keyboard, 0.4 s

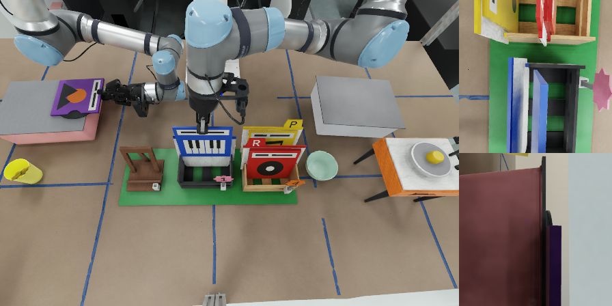R -477 690 567, -99 -1 -11, 1 -100 0, 31. L -57 529 317, -10 99 -9, 2 -9 -100, 6. Camera 801, 4 91 42, 100 -4 0

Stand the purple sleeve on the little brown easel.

R> a1 r1 x31 L> f9 x6
